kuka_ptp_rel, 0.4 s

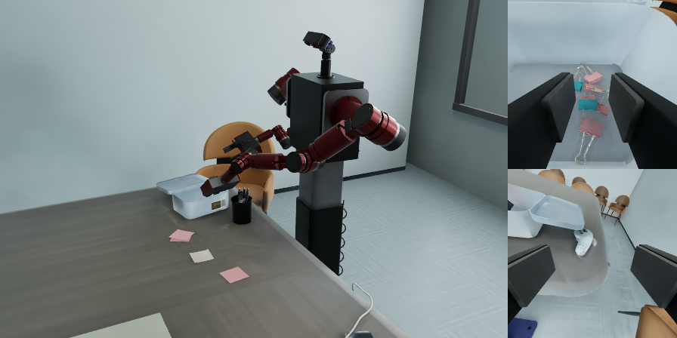R joints 51 -93 77 117 -50 -16 -155, 284 -429 139, 92 0 -38, 11 -96 27, 78. L joints -124 -129 147 -29 -25 31 20, 454 -159 62, 22 -71 -67, -95 -30 0, 31. Camera 939 1740 890, -32 -88 -34, -94 34 0

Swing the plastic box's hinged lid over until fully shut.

L: PTP_REL {A1 0.78, A2 1.96, A3 1.45, A4 -7.20, A5 2.28, A6 4.70, A7 -3.98}
L: GRIP(29.8)
